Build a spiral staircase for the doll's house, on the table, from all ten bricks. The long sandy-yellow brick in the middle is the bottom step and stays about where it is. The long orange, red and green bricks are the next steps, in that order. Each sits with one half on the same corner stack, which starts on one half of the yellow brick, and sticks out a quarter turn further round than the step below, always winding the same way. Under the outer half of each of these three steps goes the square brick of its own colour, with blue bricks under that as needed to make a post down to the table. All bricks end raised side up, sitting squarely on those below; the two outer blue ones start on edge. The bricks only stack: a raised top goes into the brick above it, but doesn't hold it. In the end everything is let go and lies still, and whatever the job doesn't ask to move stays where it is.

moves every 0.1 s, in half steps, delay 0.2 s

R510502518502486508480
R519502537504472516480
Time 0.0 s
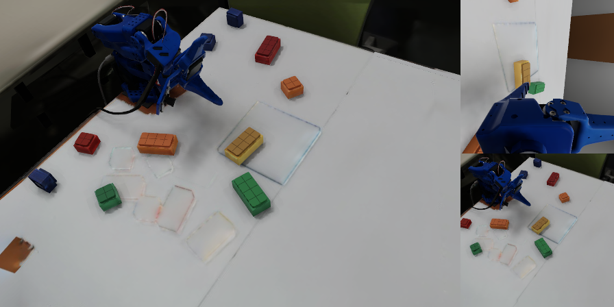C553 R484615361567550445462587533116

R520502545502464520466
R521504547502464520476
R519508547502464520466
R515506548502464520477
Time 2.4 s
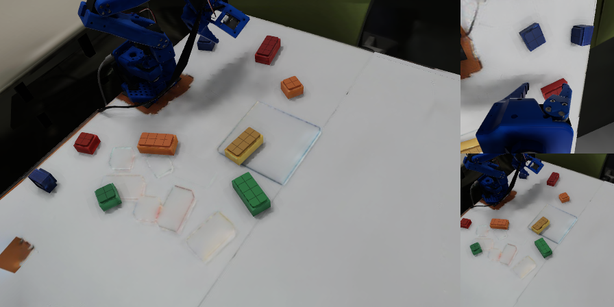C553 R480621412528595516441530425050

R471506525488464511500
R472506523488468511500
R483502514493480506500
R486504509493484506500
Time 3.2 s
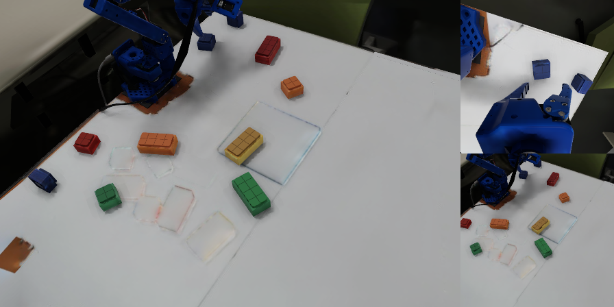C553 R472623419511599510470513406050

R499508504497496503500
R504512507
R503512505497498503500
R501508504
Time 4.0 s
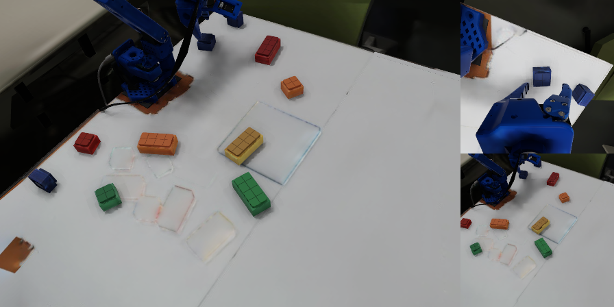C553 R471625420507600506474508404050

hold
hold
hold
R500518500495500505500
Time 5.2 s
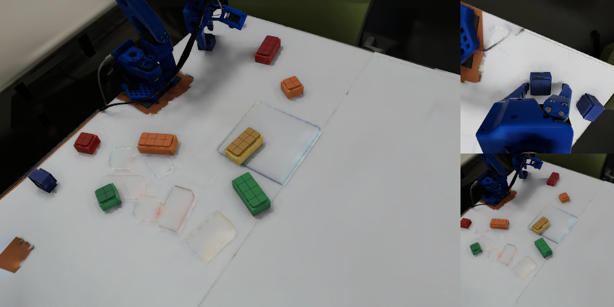C553 R472633421502600500474500403050

R498502498498500500460
R498502498498500500463
R498502498498500500471
R498502498500500500471
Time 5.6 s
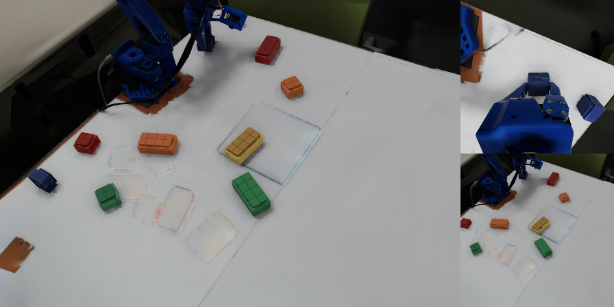C553 R472633421502600500474500403030

R498500498500500500471
R509480494503514497490
R520460489509526494490
R530464487509534494490
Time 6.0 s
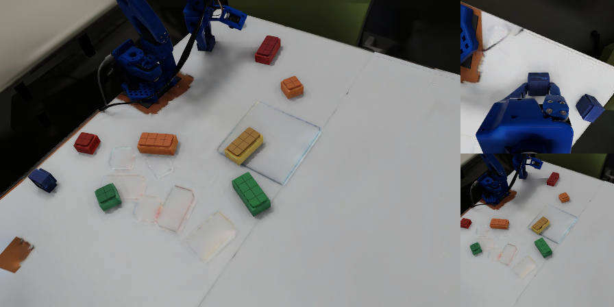C553 R471633421501600499474499403030

R538476487507540494490
R539486483503540497490
R538490479503540497490
R537492475502542500490
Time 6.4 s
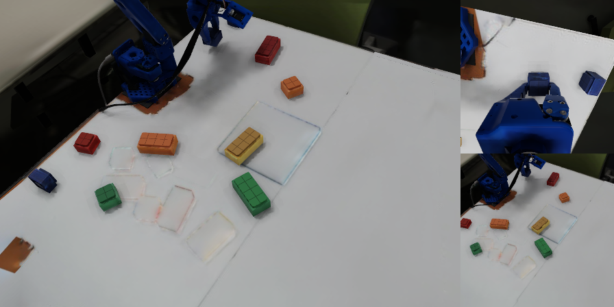C553 R478627419506600503452506413030

R537492473502540500490
R534494470502540500490
R532496468502540500490
R531496466502540502490
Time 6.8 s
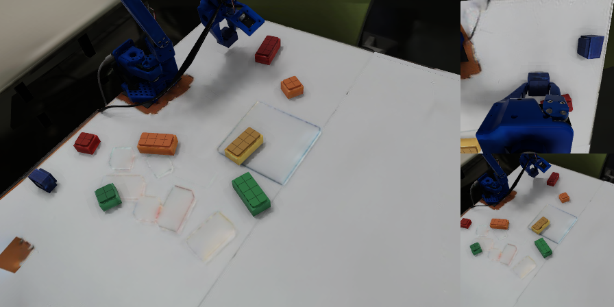C553 R485625414507600503430507429030

R531494464500540502490
R530494460502542500490
R528496461502542500490
R526496459502540500490
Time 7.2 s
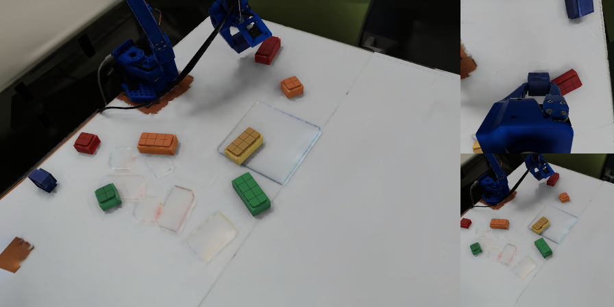C553 R492624407508600502413508451030

R525496455502540500490
R522496454502540500490
R520496452502540502490
R517496449502540502490
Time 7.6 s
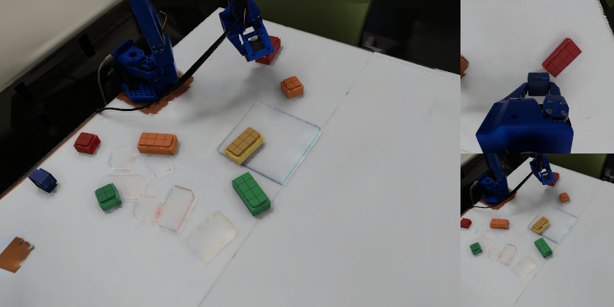C553 R497624399509600501403509477030

R515496449502540500490
R513496448502540500490
R511496446502540500490
R506496443502542500490
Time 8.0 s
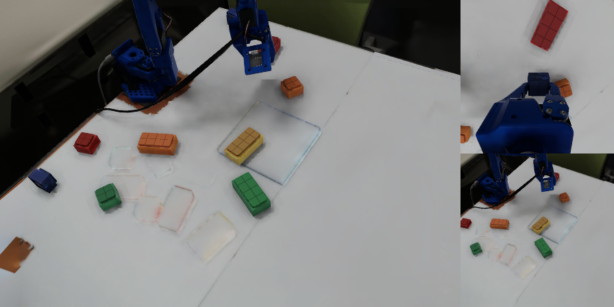C553 R501623389509600500400509504030

R502496444502540500490
R499496443502540500490
R499496443502540500490
R495496442502540500490
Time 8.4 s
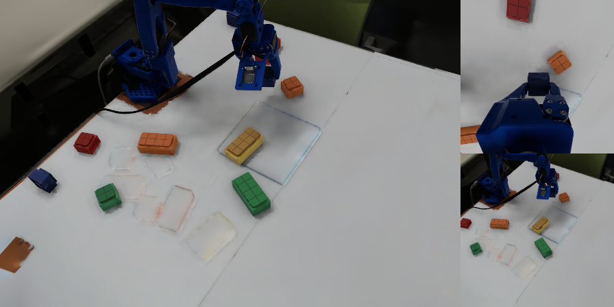C553 R502622378509600498405509531030

R493498448502536500490
R494498464502526500490
R494500473500520500490
R491504471502520500490
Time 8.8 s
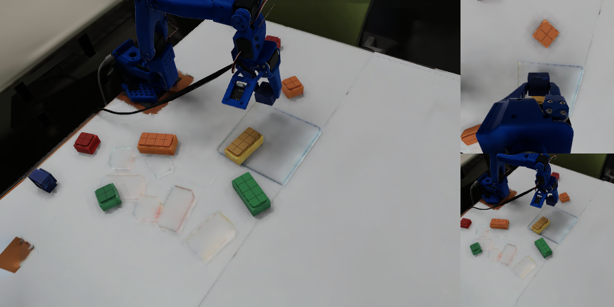C553 R501622368509600497415509551030

R494504473500518500490
R495502479500516500490
R496500480500514500490
R496500482500512500490
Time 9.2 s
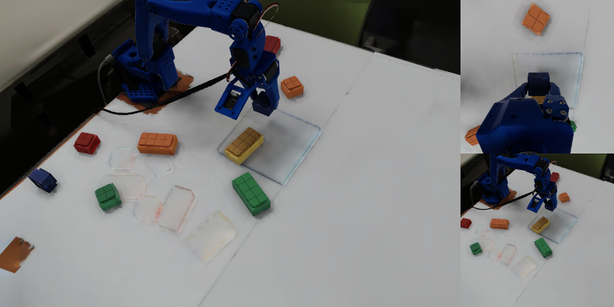C553 R500623364508600497421508560030

R497504488500510500490
R498510492
R498512492
R499506494
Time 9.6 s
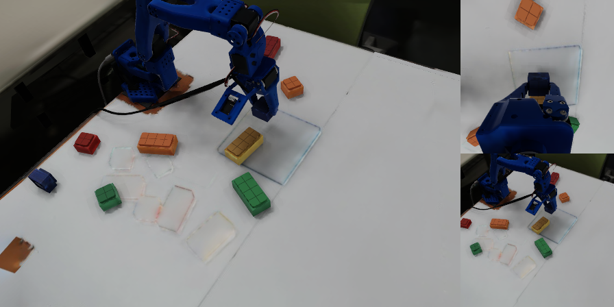C553 R500624362508600497423508564030

R499502496
R497502497
R497500497
hold
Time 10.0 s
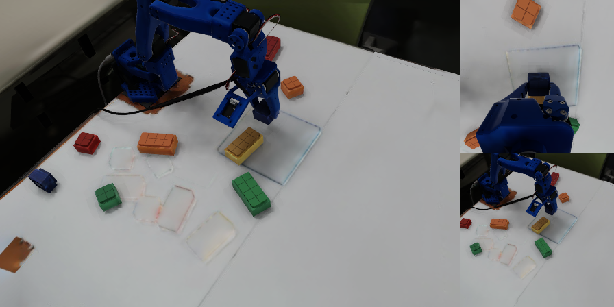C553 R500625361508600497424508564030

R497500497
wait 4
R494502499503500505490
R487504499504498507490
R491518498504498507490
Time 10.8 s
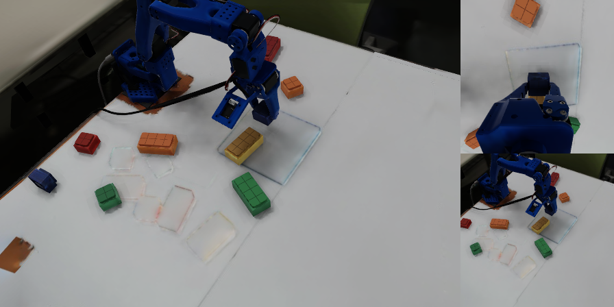C553 R500625361507600497424507565030

R497524497503500505490
R499520496
R499516496503500503490
R498516498
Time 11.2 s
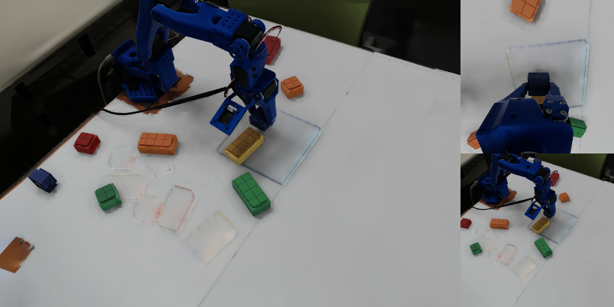C553 R499628360503600500425502567030

R497514497502500502490
R496510499
R498512500503498503490
R500514500
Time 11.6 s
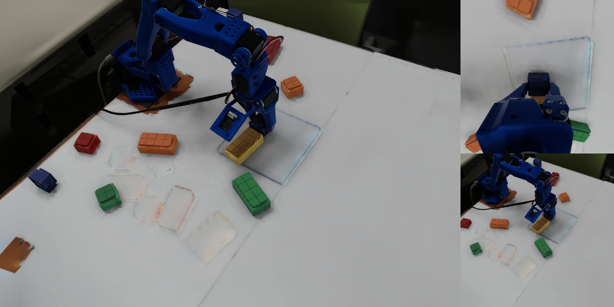C553 R498631359502600501426501568030

R498514500
R500506500
hold
hold
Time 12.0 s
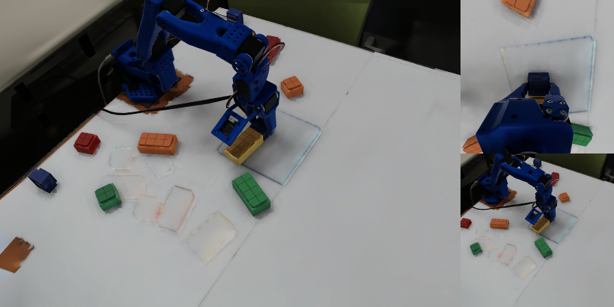C553 R498633359501600501426500568030

hold
hold
R497502503503498503514
R493500506503498505512
R498486511500494502510
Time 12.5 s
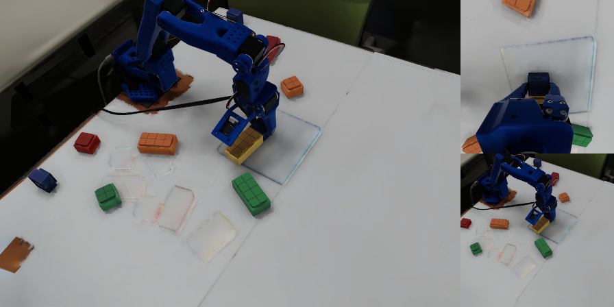C553 R498633359500600501426499567031

R503470514500492498500
R514468517497478495500
R520470518496466493500
R524476523497464495500
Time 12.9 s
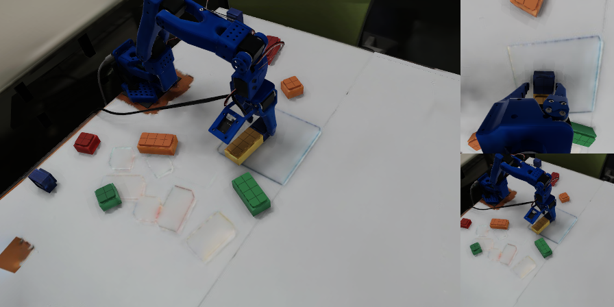C553 R497631361497600503422496563041

R522484524497464497500
R522486526497462497508
R522486526497462497508
R522488526497462497505
